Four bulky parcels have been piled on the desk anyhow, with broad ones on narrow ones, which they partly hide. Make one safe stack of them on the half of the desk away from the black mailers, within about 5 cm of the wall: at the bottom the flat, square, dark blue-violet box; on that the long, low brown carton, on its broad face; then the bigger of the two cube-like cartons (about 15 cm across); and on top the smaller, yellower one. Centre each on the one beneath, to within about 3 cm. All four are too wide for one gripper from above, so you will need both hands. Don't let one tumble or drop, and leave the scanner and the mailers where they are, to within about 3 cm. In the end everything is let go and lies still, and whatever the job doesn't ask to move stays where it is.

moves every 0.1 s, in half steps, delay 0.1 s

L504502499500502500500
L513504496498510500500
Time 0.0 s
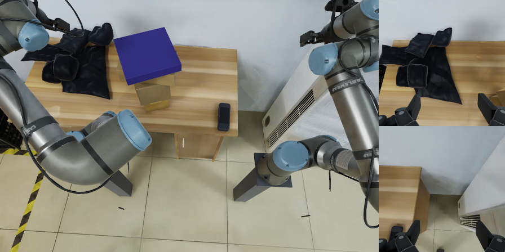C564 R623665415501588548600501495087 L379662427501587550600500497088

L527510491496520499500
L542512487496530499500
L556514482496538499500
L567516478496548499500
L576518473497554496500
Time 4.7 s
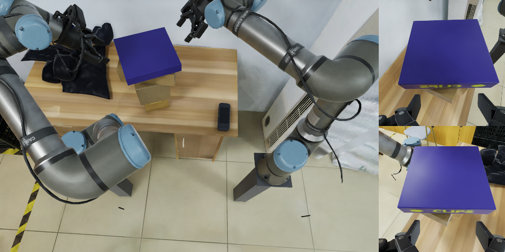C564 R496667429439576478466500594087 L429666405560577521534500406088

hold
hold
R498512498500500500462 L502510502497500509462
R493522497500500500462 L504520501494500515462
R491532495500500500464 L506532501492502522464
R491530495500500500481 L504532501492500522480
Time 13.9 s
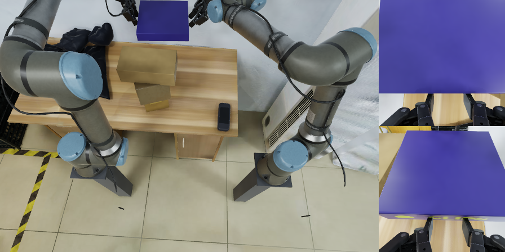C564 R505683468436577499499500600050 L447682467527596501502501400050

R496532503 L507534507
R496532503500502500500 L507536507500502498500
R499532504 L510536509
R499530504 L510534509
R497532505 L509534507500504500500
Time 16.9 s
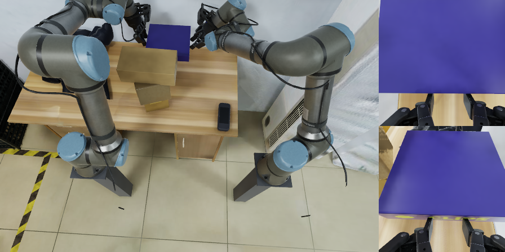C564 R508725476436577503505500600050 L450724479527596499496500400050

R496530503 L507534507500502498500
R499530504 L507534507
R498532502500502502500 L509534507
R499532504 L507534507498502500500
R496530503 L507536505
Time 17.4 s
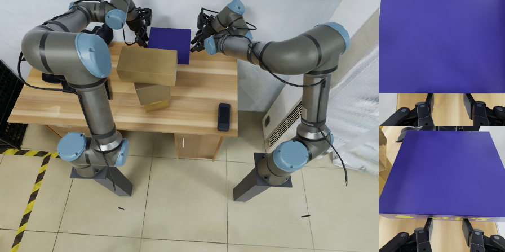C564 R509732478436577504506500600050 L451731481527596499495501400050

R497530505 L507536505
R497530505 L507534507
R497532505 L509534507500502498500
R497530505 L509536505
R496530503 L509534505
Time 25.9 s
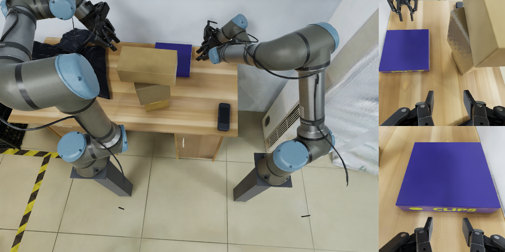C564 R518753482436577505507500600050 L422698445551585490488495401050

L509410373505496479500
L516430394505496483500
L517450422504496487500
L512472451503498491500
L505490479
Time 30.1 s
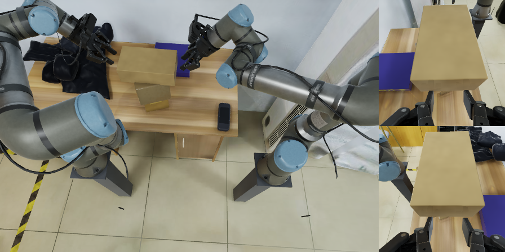C564 R497689412436577506509500600050 L427689418564577494491500400050

R489530498 L510526500
R494522499 L508518499
R490518502 L510514498
R488516500 L514512500
R486516500 L516512499500502500500
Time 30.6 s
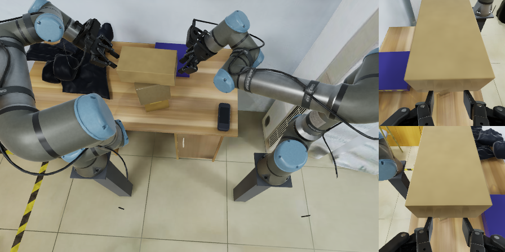C564 R494694412436577507510500600050 L429694418564577494491500400050

R488510500 L514506500
R488504500 L514502498
R488500500 L512500500
R490498500 L510500498
R494498499 L506498499
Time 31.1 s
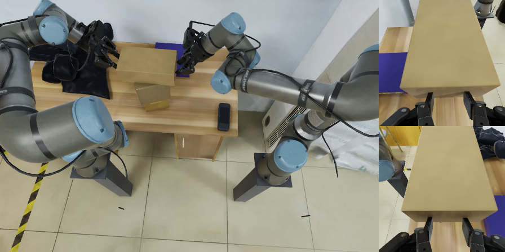C564 R492695412436577507510500599050 L432695418564577493490500400050

R494496499 L504498499
R496494499 L504494499
R496490499 L504492499
R498482498 L504482499
R498472498 L504474499
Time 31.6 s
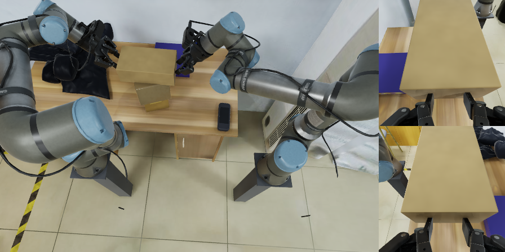C564 R492695412437577507510500599050 L432695418564577493490500400050

R498466498 L504466499
R496466501 L504466499
R496476501 L504478499
R496486499 L504488497
R498494498 L504498497
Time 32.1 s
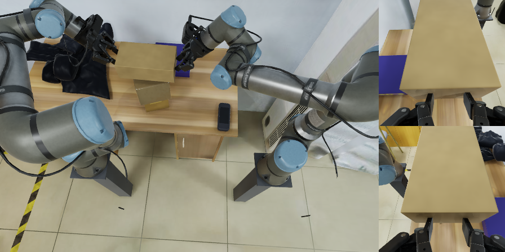C564 R491689412437577506510500599050 L432689418564577494490500400050

R498494498 L504498497
R498496498 L504498497
R498496498 L504498497
R498496498 L504498499
R498496498 L504498499
R498496498 L504498499
R498496498 L504498497
R498496498 L504498497
R498498498 L504498497
R498498498 L504498499
R498498502 L505498503
R499496506 L505498507
R501496516 L509498515
R503496520 L509498519
R505498528 L513498526
R507498529 L513496528
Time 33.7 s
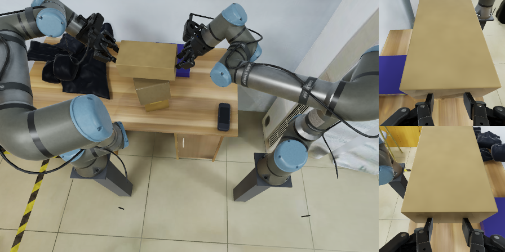C564 R492689415436577507510500599051 L433690421564577493490500400050

R505500532 L513496530
R507498529 L513496530
R505498532 L514498532
R507498529 L513498530
R505500530 L513498530
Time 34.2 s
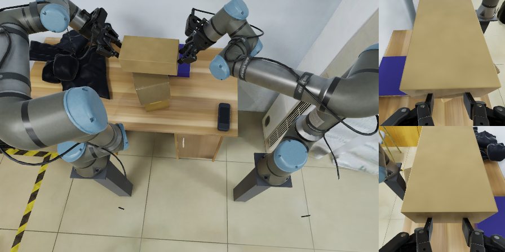C564 R494689422436577507510500599051 L435690427564577493490500400050

R507498529 L513496530
R505498532 L513496530
R507498531 L513496530
R505500532 L513498530
R507498529 L513496530
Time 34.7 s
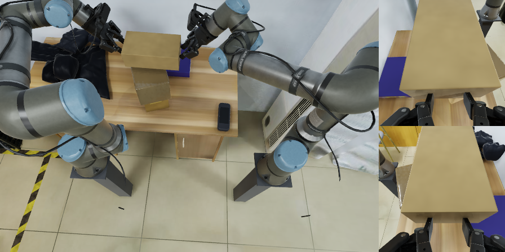C564 R496689429436577507510500599051 L437689434564577493490500400050

R505498530 L513496530
R507498531 L515496530
R505500532 L513498530
R507498529 L515498530
R505498530 L513498530
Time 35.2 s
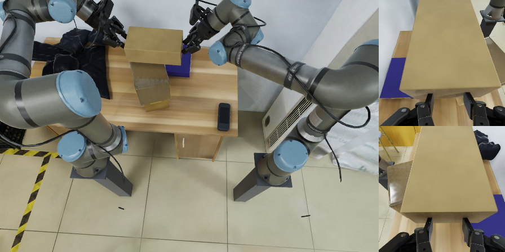C564 R498689435436577507510500599051 L439689441564577493490500400050

R507498529 L515496530
R505500532 L513496530
R507498531 L515496530
R505498532500498500500 L513498530500498500500
R505498530 L515498530
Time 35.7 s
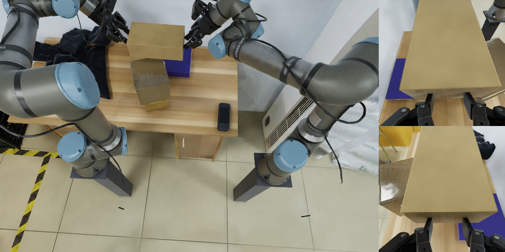C564 R501689442436577507510500599051 L441689448564577494490500400050

R505500530 L513496530
R505500530 L515496530
R505500530 L515496530
R505500532 L515498530
R505498530 L515498530
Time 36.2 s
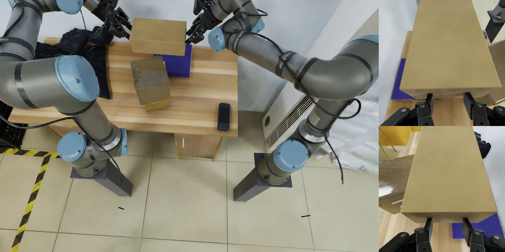C564 R502689449437577506510500600051 L443689455563577494491499400050

R505500530 L515500530
R507502529 L515502530
R505506530 L515502528
R505508528 L515506528
R505512528 L515510528
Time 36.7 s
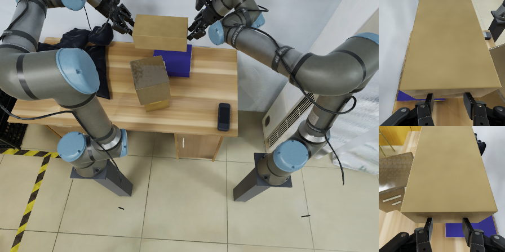C564 R505690456437577506510500600051 L445690461563577494491499400050

R504512526 L515512528
R504516526500498502500 L512514524
R504520524 L512516522
R504520522 L512518520
R501522520 L512520520
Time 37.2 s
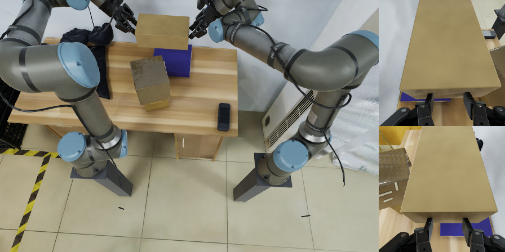C564 R506694462436577506509500600051 L446694467564577494491499400050

R501524518 L511522518
R501526516 L511524516
R500526514 L511526514
R500530512 L510528512
R500530512 L510528510
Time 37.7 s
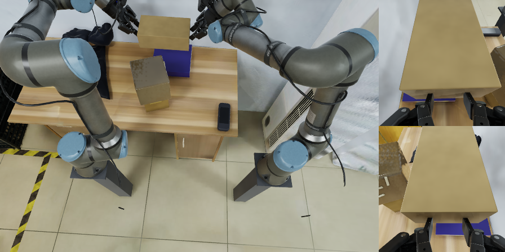C564 R507699466436577506509500600051 L448700471563577494491500400050

R500530510 L510528510
R500530510 L510528510
R502530510 L510528510
R502530512 L510528510
R500530512 L510528510
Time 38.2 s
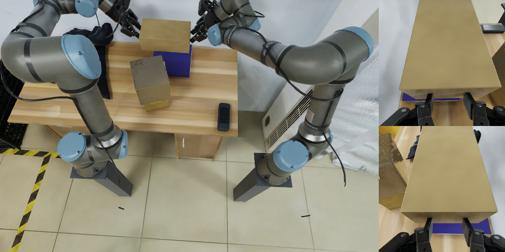C564 R508706469436577506509500600051 L448706474563577494491500400050

R500530512 L510530510
R500530510 L510530510
R502530510 L510530510
R500530510 L510528510
R500530512 L510528510
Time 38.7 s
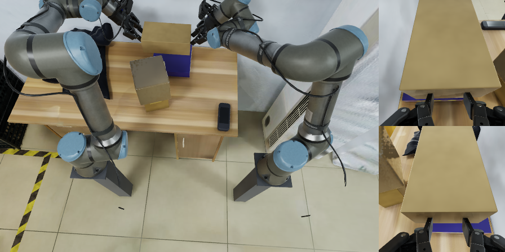C564 R509712471436577506509500600051 L449713476563577494491500400050

R500532512 L510528510
R502530510 L510528510500498498500
R502530510 L510528510
R500530510 L510528510
R500530512 L510528510
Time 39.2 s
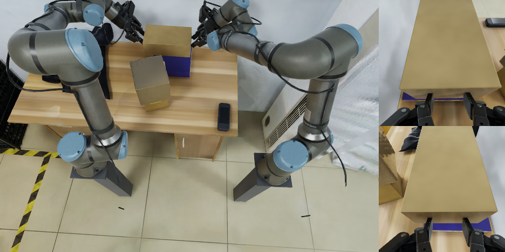C564 R510719474436577506509500600051 L450720479564577495493499400050

R500530510 L510528510
R500530512 L510530512
R500528512 L510528512
R500530512 L510528510
R500528512 L510528510
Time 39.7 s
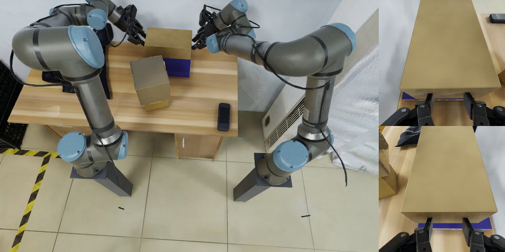C564 R510726477436577506509500600051 L451726482564577495493499400050

R500528510 L510530510
R500528510 L510530510
R500528510 L510528510
R500530512 L510528510
R500528512 L510528510
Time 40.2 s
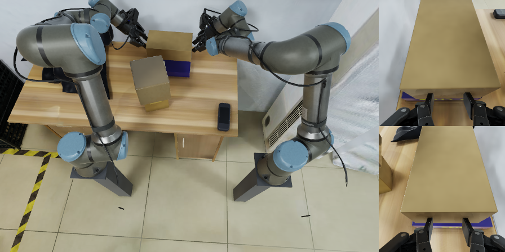C564 R511733479436577506509500600051 L452733484564577495493499400050

R498528511 L510528510
R499528508 L510528509
R497518507 L507518505
R497516505 L507516503
R497516505 L507516503
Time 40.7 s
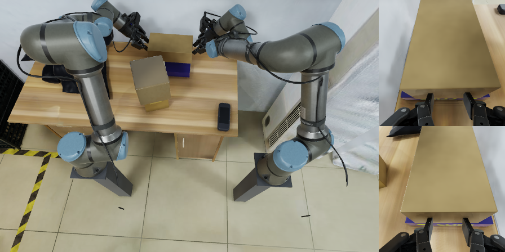C564 R512739481436577506509500600051 L452739486564577495493499400050

R499520504 L507522505
R499520504 L509520505
R498514502 L509514503
R496514501 L506512501
R496512501 L506512501
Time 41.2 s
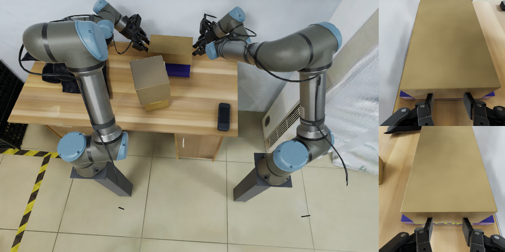C564 R512743483436577506509500600051 L453743487564577495493499400050

R496516501 L506514501
R498514500 L506512501
R498510498 L506510499
R498508498 L506508499
R498508498 L506508499
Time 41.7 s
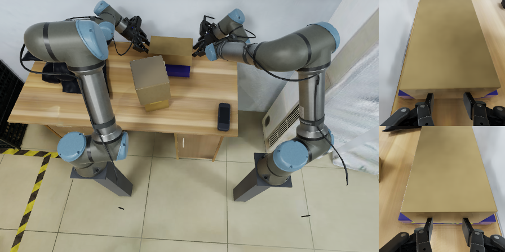C564 R512745483436577506509500600051 L453746487564577495493499400050

R498510498 L506508499
R498510498 L506508499
R498510498 L506506499
R498508498 L506506499
R498506498 L506504499
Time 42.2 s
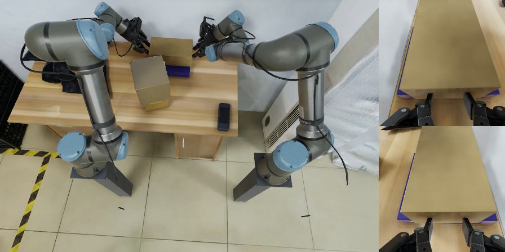C564 R512747483436577506509500600051 L453747487564577495493499400050

R498506498 L506504499
R498506498 L506504499
R498506498 L506506499
R500506498 L504504499
R502504498 L502502500
